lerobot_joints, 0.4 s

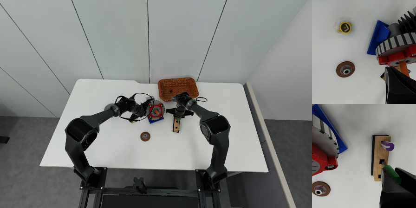R joints 24 114 -79 -7 60 32, 349 -163 100, 1 -2 -100, -10 -99 2, 17. L joints -34 105 -71 -7 35 -73, 345 51 146, 24 -32 -92, 61 -68 40, 0. Camera -117 -13 1014, 52 -1 -85, 2 -100 2
{"right_j1.pos": 24.0, "right_j2.pos": 113.7, "right_j3.pos": -78.8, "right_j4.pos": -6.7, "right_j5.pos": 60.3, "right_j6.pos": 31.6, "right_grip.pos": 17, "left_j1.pos": -33.9, "left_j2.pos": 105.3, "left_j3.pos": -70.6, "left_j4.pos": -7.2, "left_j5.pos": 35.2, "left_j6.pos": -72.7, "left_grip.pos": 0}

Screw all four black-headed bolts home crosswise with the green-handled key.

{"right_j1.pos": 40.4, "right_j2.pos": 110.3, "right_j3.pos": -76.0, "right_j4.pos": -27.8, "right_j5.pos": 61.5, "right_j6.pos": 15.5, "right_grip.pos": 0, "left_j1.pos": -21.6, "left_j2.pos": 85.9, "left_j3.pos": -51.7, "left_j4.pos": -1.8, "left_j5.pos": 32.7, "left_j6.pos": -42.3, "left_grip.pos": 0}
